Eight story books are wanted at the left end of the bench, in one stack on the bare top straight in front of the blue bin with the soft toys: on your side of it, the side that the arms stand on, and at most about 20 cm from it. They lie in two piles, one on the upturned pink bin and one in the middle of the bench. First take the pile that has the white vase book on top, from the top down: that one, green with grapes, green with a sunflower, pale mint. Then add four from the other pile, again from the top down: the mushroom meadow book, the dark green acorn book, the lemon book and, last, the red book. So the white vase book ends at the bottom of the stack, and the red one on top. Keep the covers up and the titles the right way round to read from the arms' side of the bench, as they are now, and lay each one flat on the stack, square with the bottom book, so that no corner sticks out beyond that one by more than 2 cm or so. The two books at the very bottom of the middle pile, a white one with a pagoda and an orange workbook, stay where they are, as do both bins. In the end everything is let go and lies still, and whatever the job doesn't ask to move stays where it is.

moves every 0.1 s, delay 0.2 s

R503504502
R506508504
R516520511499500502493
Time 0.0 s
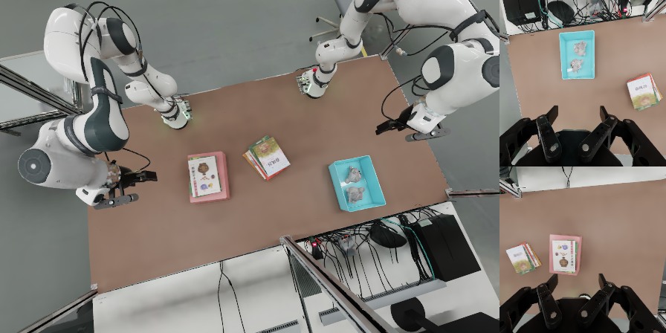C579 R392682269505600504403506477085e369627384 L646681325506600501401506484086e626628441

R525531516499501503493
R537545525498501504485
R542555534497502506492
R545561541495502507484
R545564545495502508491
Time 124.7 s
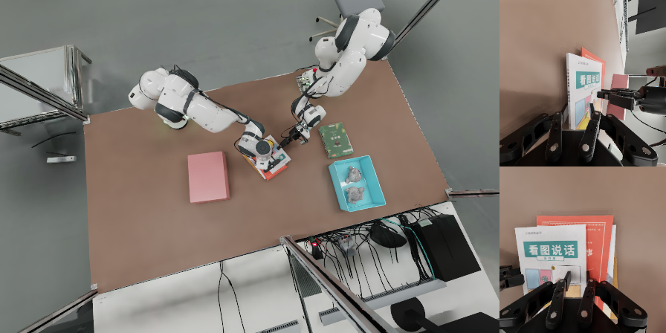C579 R523792320510599509421514440034e422663355 L547790340434554449456416468046e611645408

R463452503 L497473497491500514480
R456452505499500503500 L501477500492500510490
R455456505 L501483501495501507478
R456459507500500503500 L500486502496502504487
R461466507 L500485503498502503477
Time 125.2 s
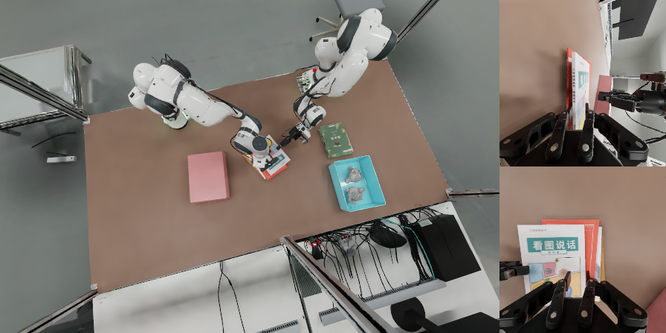C579 R516779319509599505421510440034e416654359 L545783337428540443469408475026e613645407

R467470508 L501483504498502502489
R476478507 L508473508498502502488
R482483507502499500500 L515466512499503502492
R488488507 L531463517500504502493
R492492507503498500500 L545462519501506502493
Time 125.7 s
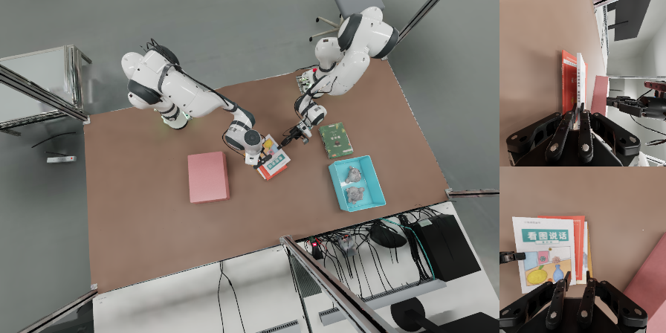C579 R505769319506600503420507440034e408644364 L545779337428537442470407478008e614643410

R494493506503498500500 L564466518501507503494
R495493506503498500500 L577469518501508503494
R496493505503498499500 L584473518501509504494
R496493505503498499500 L586477519501510504494
R497493504 L585479519501510504494
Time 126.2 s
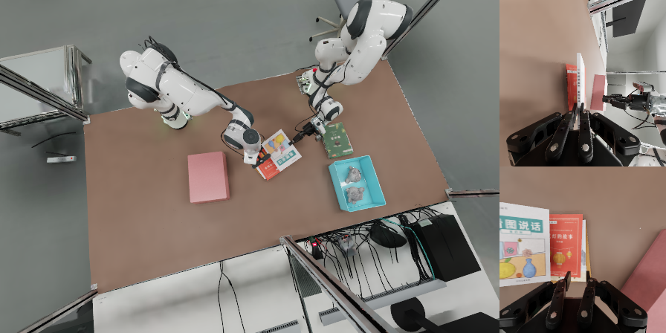C579 R504768320506600503420506440034e407643365 L566771342424539448467408481007e622636420

R497494502 L583480518501511504494
R498497502 L581480517502511504494
L582481514502511504494
L583482511503511503494
L585484510503511503494
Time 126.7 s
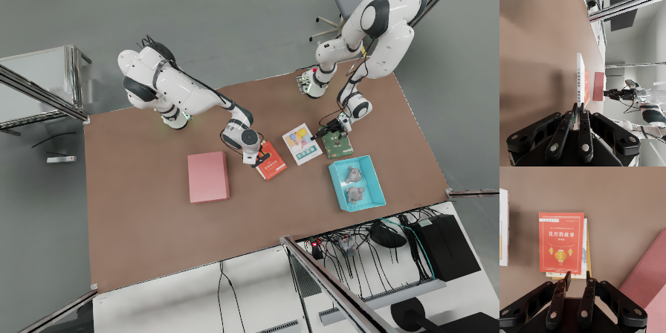C579 R503766321506600505421508439034e405642365 L600766349418537457465407486007e634634426

L583490511503511503494
R502500499 L582497511504511503494
R502500499 L575507512505510503494
R502500498 L570513512506510503494
R502500498 L560521513506508503494
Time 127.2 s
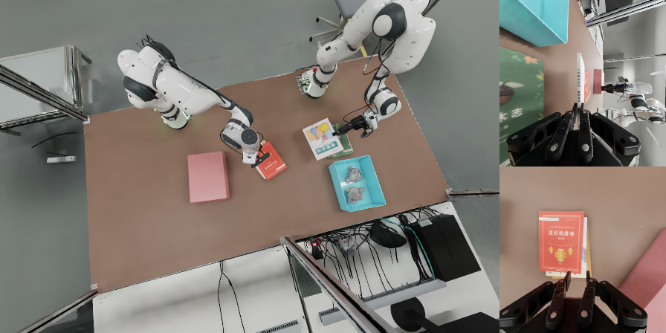C579 R502766321506600506421508439034e405642365 L632759354414537465464407492007e644636427

R502500499 L554525513505507503494
R502500498 L548528515505505503494
R502500498 L545528516504505503494
R502500499 L539525516503505502494
R502500499 L534522516502505502494
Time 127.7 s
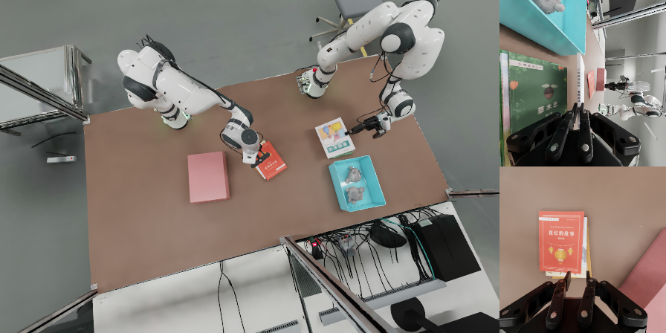C579 R502766321506600506421508439034e405642365 L653765357412537469464407490007e655643420

R502500499 L526517514502505502494
R502500499 L519513513502505502494
R502500499 L512508511502505502494
R501501499 L507505510502505502494
L505504510502505503494
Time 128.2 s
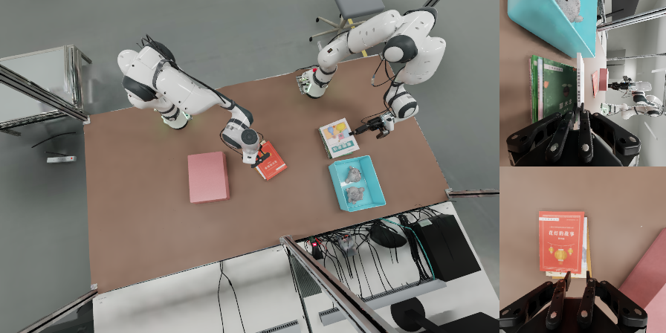C579 R503766321506600506421508439034e405642365 L663771359412537470464407490007e661650416

L504503511503505503494
L504504511503504502494
L504504508502503502494
L503503505
L502501502
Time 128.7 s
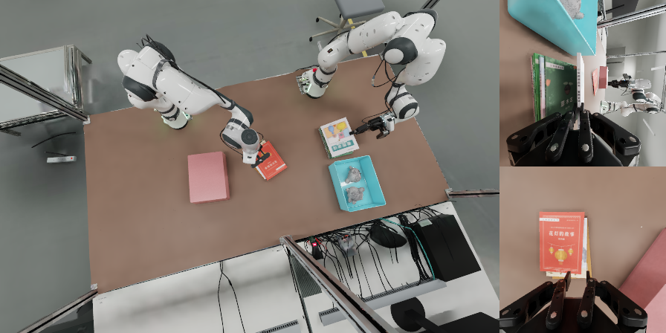C579 R503766321506600506421508439034e405642365 L663771360411536473465407491007e663651416

hold
hold
L498498499
L498498499
L498499500
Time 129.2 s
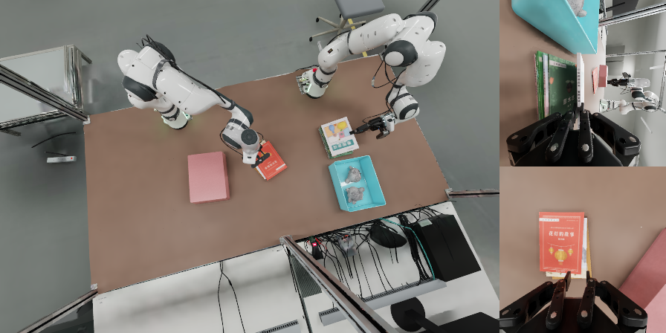C579 R503766321506600505421508439034e405642365 L665772362410535474466406490007e664653415

L498499500
L498499500
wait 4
R502502498 L500500500
R504505496 L500501500
R508513491499502500500 L500503499
R513521486 L500506499500498499494
R517528482499503501500 L501508498
R519532480500503501500 L501510498
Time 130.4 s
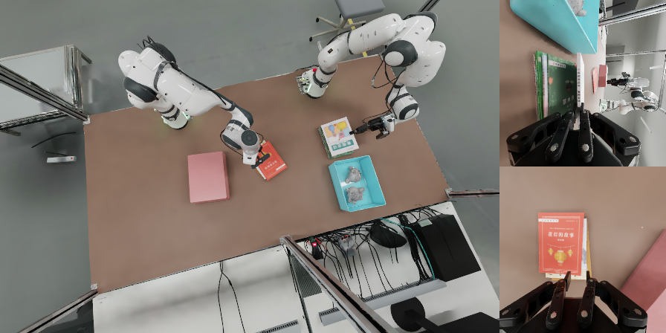C579 R503768320507600506421509440034e406643364 L664772361410535474466406490007e664653415

R520533478499504501500 L501511498
R521533477499504501500 L501512498500497499494
R520531477498504501500 L500512498501497497516
R519530478498504502500 L499512497501498496516
R515526482497504502500 L498511496502498494532
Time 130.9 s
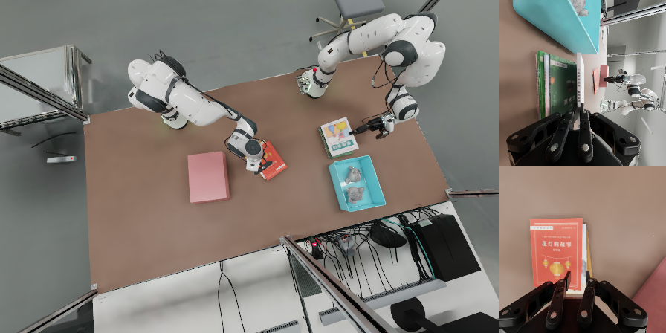C579 R509779314508599507419510442034e413651358 L664773361411537474465407490007e664653415

R511523486497503502500 L497510496502498492522
R507519491497503502500 L497513496503498488523
R504516493497502502500 L497515498504498485512
R502513494497502502500 L501514500504498485506
R501510495496502502500 L506513503504499485500
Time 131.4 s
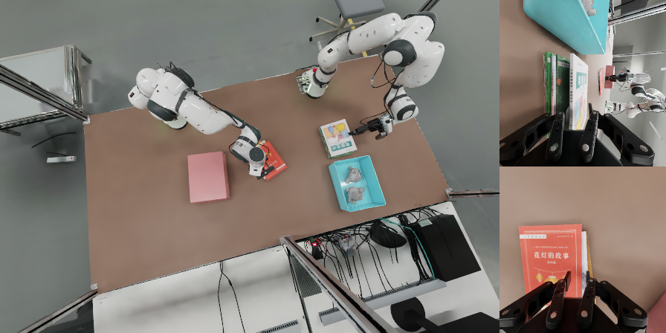C579 R513789310508599508418511444034e419660354 L665778361414544474458410487042e662652414

R500508495496502502500 L515509507503499489500
R500506495496502502500 L522506511502499493500
R500505495496501502500 L526500512501499496500
R499505495496501502500 L528496511501499497500
R499504495497501502500 L523483507
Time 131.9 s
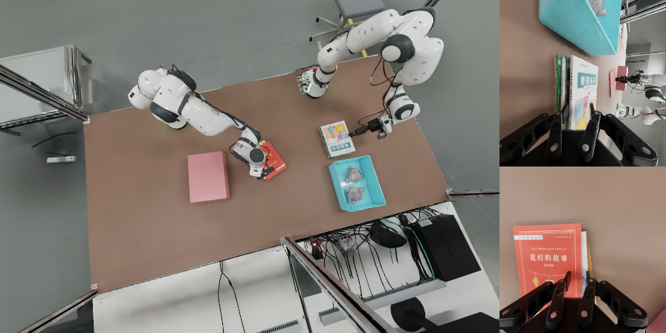C579 R514792310508599508418511444034e420662353 L668781361421556476447417483046e659648416

R499503495497501502500 L518470504
R500502495497501502500 L506463501
R500501495497501502500 L496460499
R500501495497501502500 L473470496500498500500
R500501497497501502500 L452480496500496500500
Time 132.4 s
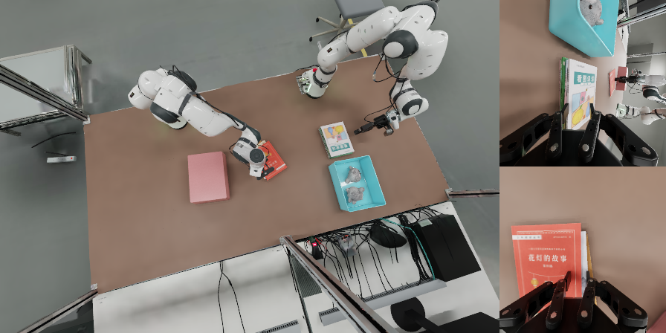C579 R514793309508599507418511444034e420662353 L674774363422557475446418482046e658645419

R501501499 L427494493500495500500
R502500501 L413503488499492499500
R504500503 L405508486499490499500
R505500504 L403509488499490499500
R506500505 L405508489500490499500
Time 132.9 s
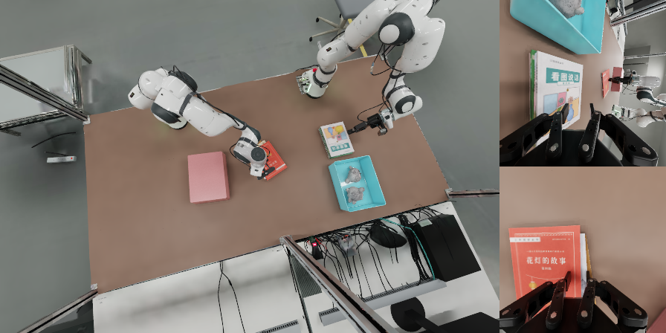C579 R514793309507600504417508445034e421663353 L654768360421556473448417481046e648638426

R507500505 L409507490499490499500
R507499506 L411507489499490498500
R508499506 L413508490499490498500
R508499507 L413508490499491497500
R508500508 L414509490498491497500
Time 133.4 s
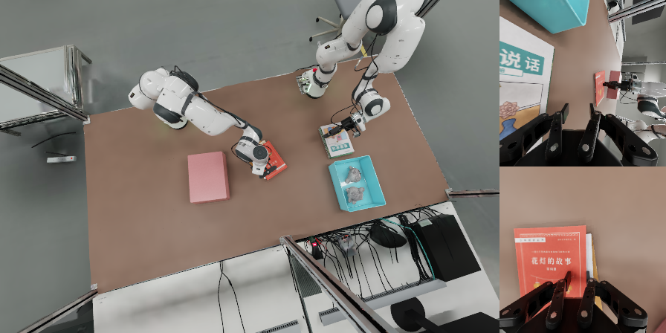C579 R517793310508600504417509445034e422664354 L616771353424554465452416475046e636633430

R509500508 L418510490498492497500
R509500508 L422512489498493498500
R509500508 L434517488498494498500
R509500508 L443524485498495498500
R509500508 L457533480499496497500
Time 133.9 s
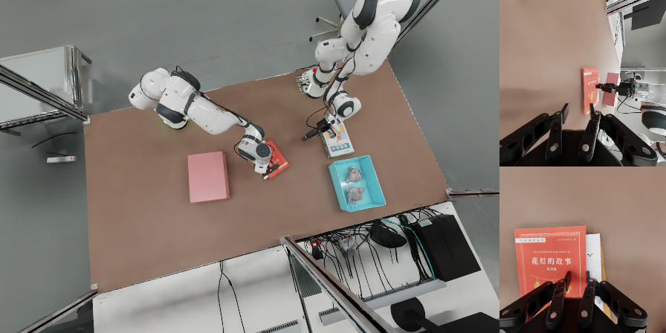C579 R521793313508600504417509445034e424665354 L581772349427554457455416470046e625632429

R509500508 L466541475499497497500
R508500507 L473545473500498497500
R508499507 L477547474500499497500
R506499505 L483542478500499497500
R504499504 L488536482500499497500
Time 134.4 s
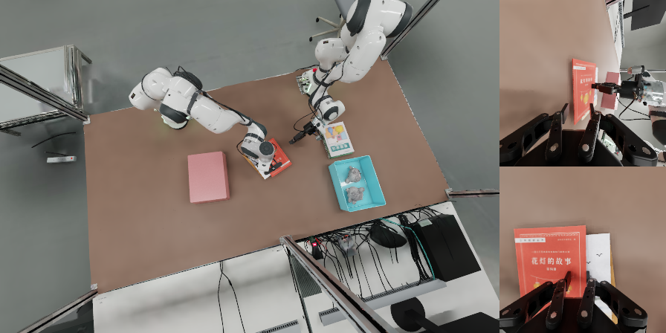C579 R525793316508600504417509445034e426667355 L565779345428553455457415470046e619636420

R501499502 L492529486499498496500
L495523489499498496500
R498500501 L496520491499498496500
R498499501 L496518492499499496500
R498499501 L497517493499499496500
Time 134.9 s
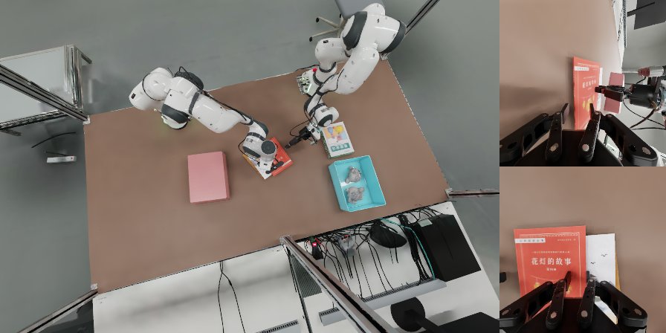C579 R527793317508600504417509445034e427668356 L560786341428553455457415469046e618642411

L498517493499499496500
L499517494499499496500
L500516495499499496500
L501515495499498497500
L501515496499498497500
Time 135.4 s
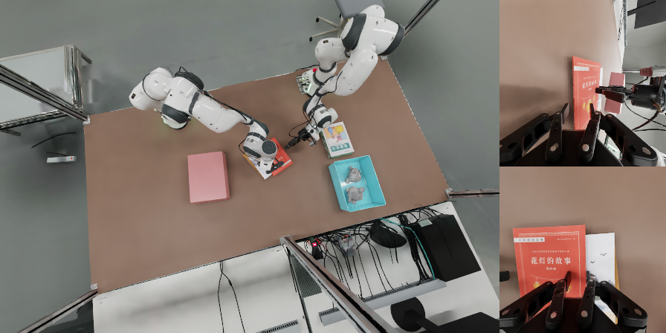C579 R527793317506600504417508445034e427668356 L559787340428553455457415470046e618643409

L501514496499498497500
L500513497500499497500
L500510497
L500505497
L501501498
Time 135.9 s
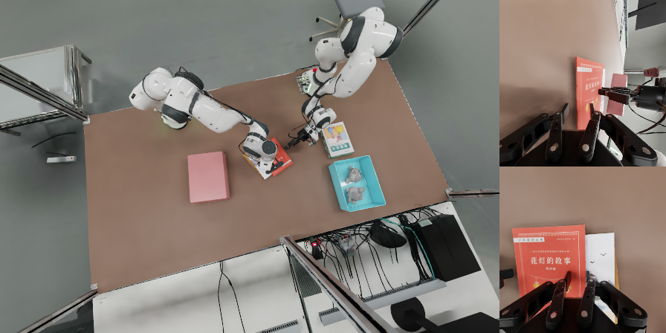C579 R527793317506600504417508445034e427668356 L559790339430554454455416469046e617645408

L502499499
L502498501
L502498501
L502498501
L502498501
L502498501
L502498501
L502498501
L501498501
L501498502
L500498502
L500498502
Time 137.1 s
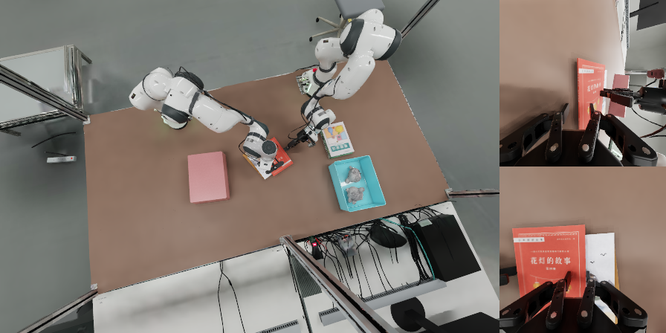C579 R527793317506600504417508445034e427668356 L559791338430555454455416469045e617646406

R500501500 L498498501
L497498500
R500502500 L493498498
R500503500 L488498495
R500503500 L484499492
R500503500 L482499489
R500503500 L481500487
R500503500 L480501487
R500503500 L480503486
L479505486
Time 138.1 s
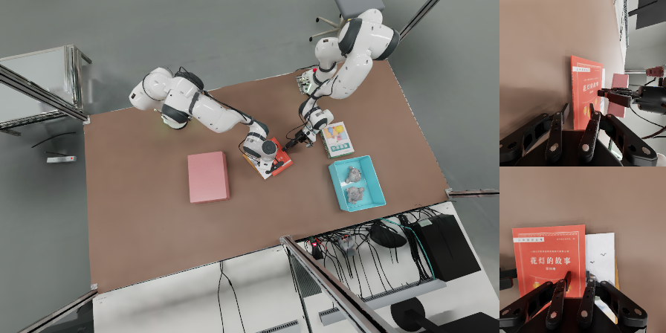C579 R527793317506600504417508445034e427668356 L555790337430555453454416470045e615646407

L480505487501499501500
L480504487
R501499501 L482502489
R500497501 L484501490
R498487499 L485494490498500506500
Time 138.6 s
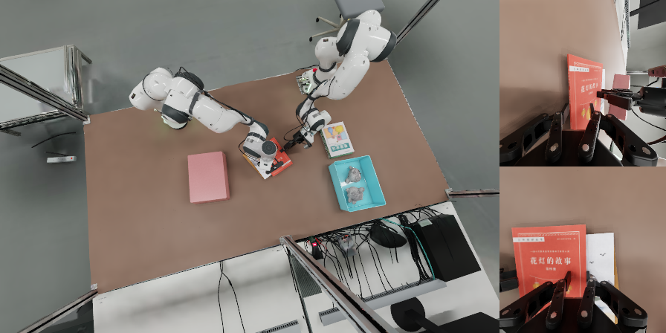C579 R526793317506600504417507445034e427668356 L553791335432556453453417469046e613647406

R495476497 L485487490496500509500
R488461492500500500512 L485478491492500514490
R480448489501500500512 L489471492490500517490
R472439486501500500523 L495474496491499515481
R464436486502499500512 L500479499493499512490
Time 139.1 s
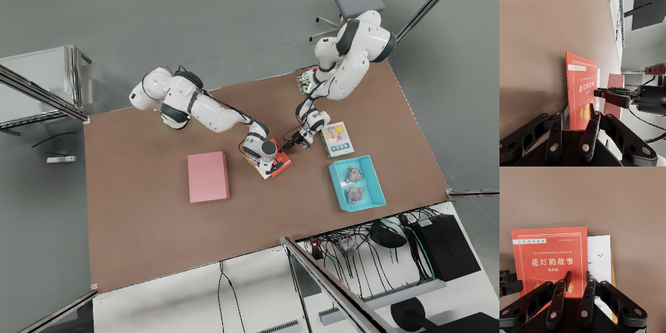C579 R526789315506600503417507445039e425666356 L549787333428550451459413473041e613647406

R460436488503498499523 L501485501495500508478
R459438490503498499512 L499489501497500506487
R461442493503498499521 L499489502498501504477
R464446495503498499510 L499487503498501503489
R470455498503497499515 L505477506498501503487
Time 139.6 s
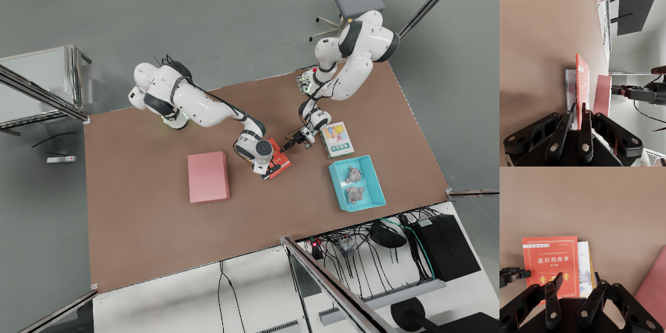C579 R517768305506600502416506447068e416654358 L549783332424539448468408478014e616647406

R474462500503497499506 L512467510499501503495
R480473503504497499507 L528462515499503502495
R485481505504497499500 L541460520500504503500
R490488507503497499500 L560462523501506503496
R493493508503497498500 L572465524501507504496
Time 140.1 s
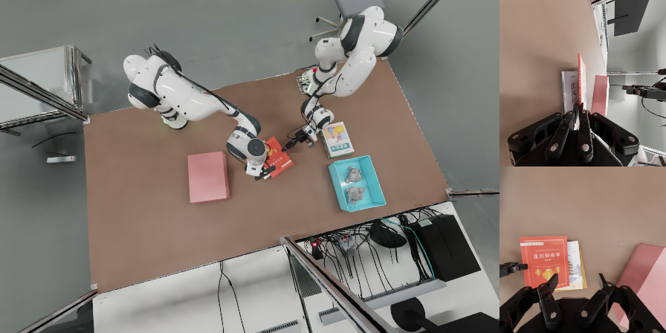C579 R508754301505600502415505447084e409647361 L553778333424538447467408480005e618643410

R494495509503497498500 L580469526501508504496
R494494508503497498500 L582472526501509505496
R495494507503497498500 L581475526501509505496
R495493507503497498500 L579476526502510505496
R495493506502498498500 L578477525502510504496
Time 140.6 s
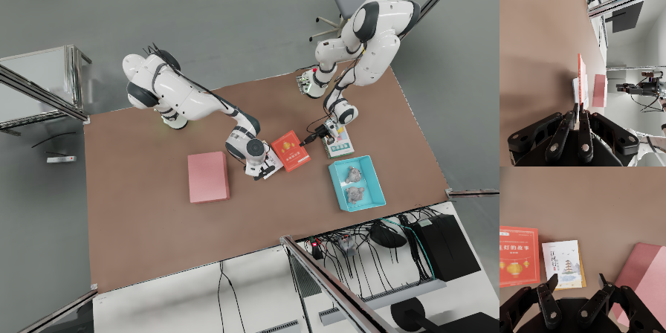C579 R507753301505600502416505447085e408646361 L583770340420539454465408484005e628636420

R495495504 L578477523502510504496
R497497503 L579478519502510503496
L581479518503510503496
R502502500 L579484517503510503496
R503502499 L577489517504509503496
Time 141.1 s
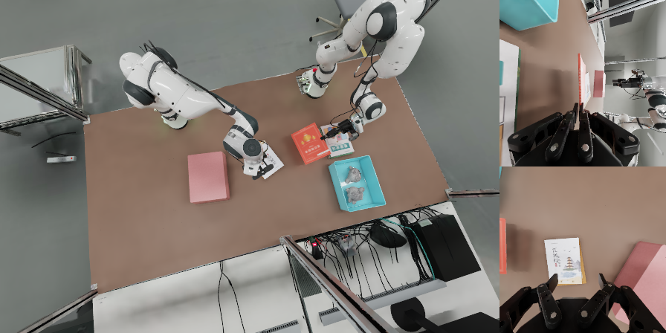C579 R506751303507600505417508445085e406644362 L615763349415537463464407489005e639635425

R503502498 L571500516504509503496
R503502498 L565508516505508503496
R503502498 L556517515505507504496
R503502498 L550523515505506504496
R503502498 L544527516504505504496
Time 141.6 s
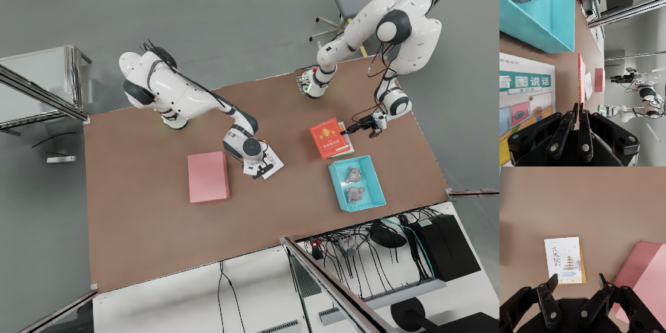C579 R505751304506600505417508445085e406644362 L643759355413538468463408492005e648638425

R503502498 L542528516503505503496
R502502498 L536524516502505503496
R502502499 L532520515502505503496
R502501499 L524515513502505504496
L517511512502505504496
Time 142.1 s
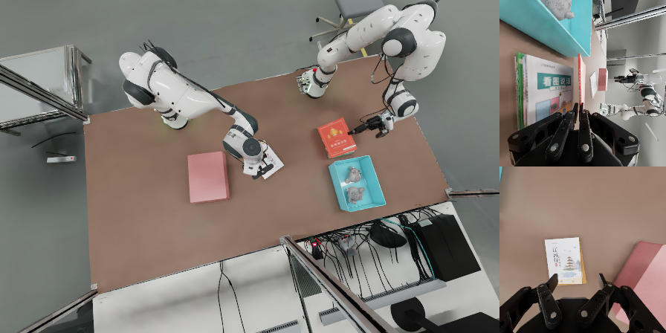C579 R506751303507600505417508445085e406644362 L659767358413538470463408490005e657646419

L510507511502505503496
R501499499 L505504510502505503496
R501499499 L503502510502505503496
R501499499 L502501510502505503496
L502501510502504503496
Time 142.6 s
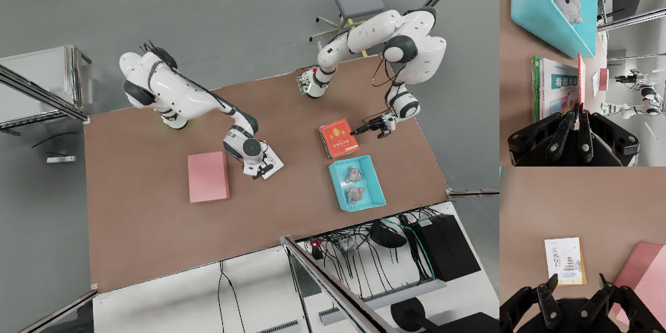C579 R506751303507600505417508445085e406644362 L664770359412538470464407490005e661650416

L502502510502504503496
L502502508501503503496
L502502505
L501502501
hold
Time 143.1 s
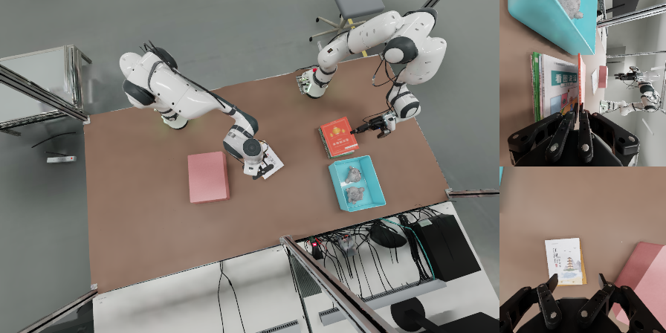C579 R506751303507600504417509445085e406644362 L664770361411536473465407490005e662651416

L498500498
L498498499
L499498500
hold
hold
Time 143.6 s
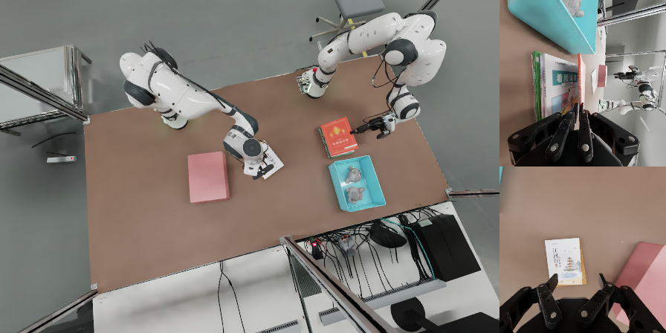C579 R506751303507600504417509445085e406644362 L664771361410535474466406490005e664652415

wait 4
L500499500
L500500500
L501502500500499499496
L502504500
L503506500500498499496
L503509500
L503510499500497499514
L502512499501497498500
L500513498501498497518
L498513498502498495507
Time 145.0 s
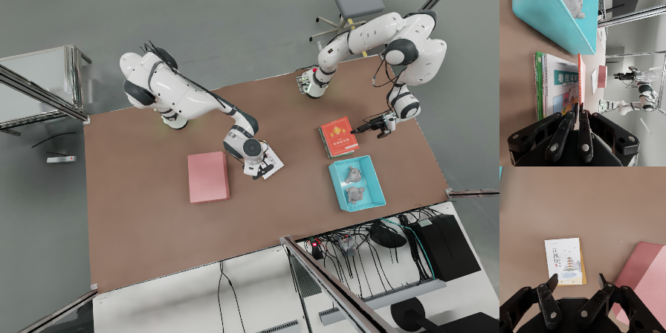C579 R506751303507600505417508445085e406644362 L665771362410535473466406490010e664652416

L497513498502498493520
L495513498503498492516
L494515498504498488523
L494517499505499485510
L498518501506499484507
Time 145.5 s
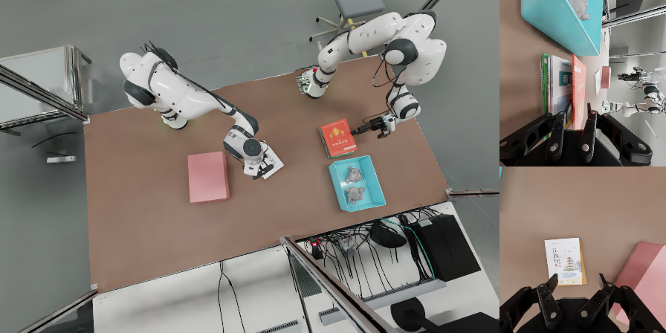C579 R506751303507600505417508445085e406644362 L666774361412540473462408488037e663651416

L502517504506498485500
L510512508506498489500
L518509511505497493500
L523502512504497496500
L527498511504497497500
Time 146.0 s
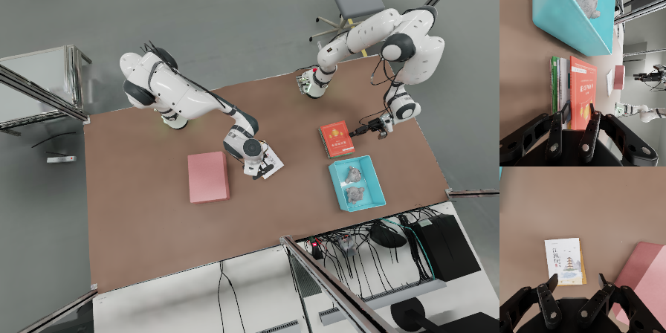C579 R506751303507600505417508445085e406644362 L667779361420554475448416486046e659648416

L526486508503498498515
L525474506503499499515
L523464505503499499528
L522457504503498499515
L519458503503498499523
